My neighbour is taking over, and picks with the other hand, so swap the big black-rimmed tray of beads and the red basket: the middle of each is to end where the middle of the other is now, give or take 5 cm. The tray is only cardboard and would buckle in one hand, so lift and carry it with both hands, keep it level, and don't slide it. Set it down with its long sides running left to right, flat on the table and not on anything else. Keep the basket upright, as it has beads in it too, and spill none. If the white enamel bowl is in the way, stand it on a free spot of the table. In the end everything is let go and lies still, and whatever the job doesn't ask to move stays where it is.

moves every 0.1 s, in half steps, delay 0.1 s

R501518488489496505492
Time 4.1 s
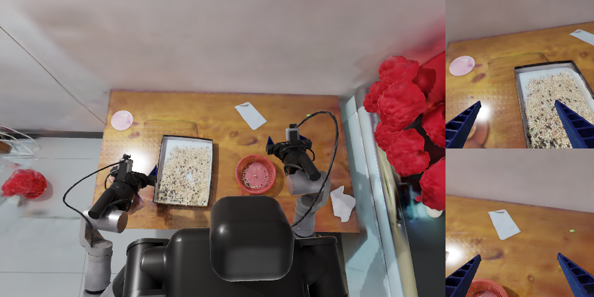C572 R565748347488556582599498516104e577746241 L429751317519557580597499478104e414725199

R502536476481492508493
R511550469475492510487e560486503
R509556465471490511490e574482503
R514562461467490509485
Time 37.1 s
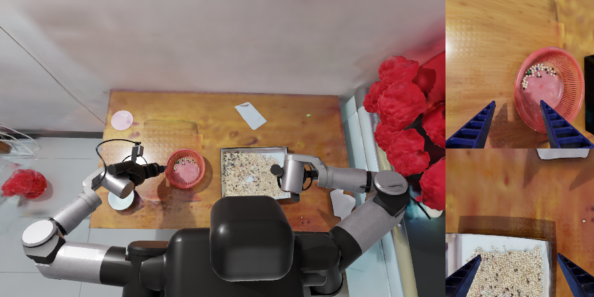C572 R583776305534593511508509401102e619685278 L437782320532584543593462503072e389687243

L480456500502500500523
L492480497500500500511
L494494499
hold
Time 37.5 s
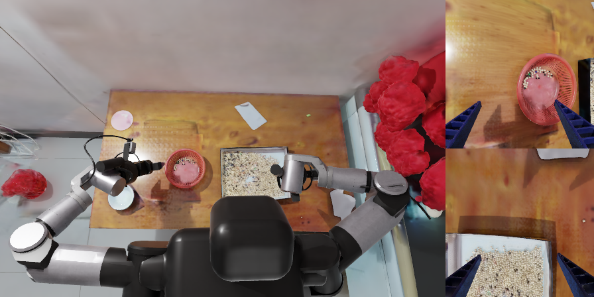C572 R583776305534593511508509401102e619685278 L434774321532584544593463503103e388678242

hold
hold
hold
hold
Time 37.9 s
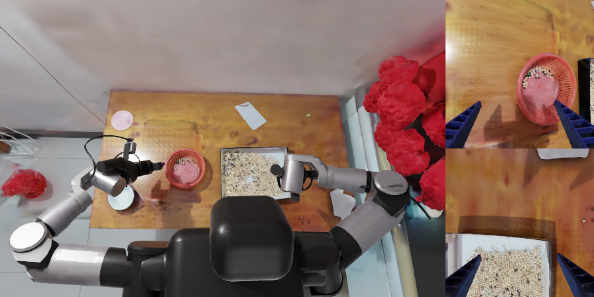C572 R583776305534593511508509401102e619685278 L434774321532584544593463503103e388678242

hold
hold
hold
hold
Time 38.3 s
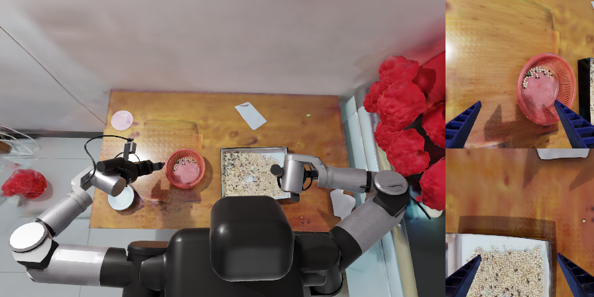C572 R583776305534593511508509401102e619685278 L434774321532584544593463503103e388678242

hold
hold
hold
hold
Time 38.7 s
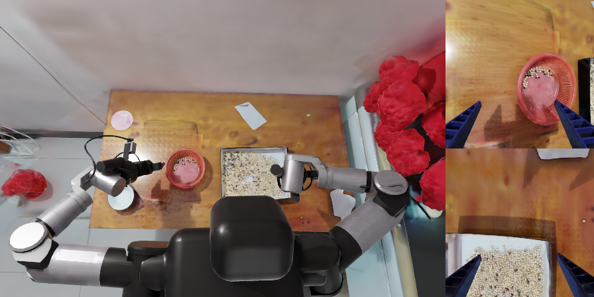C572 R583776305534593511508509401102e619685278 L434774321532584544593463503103e388678242

done
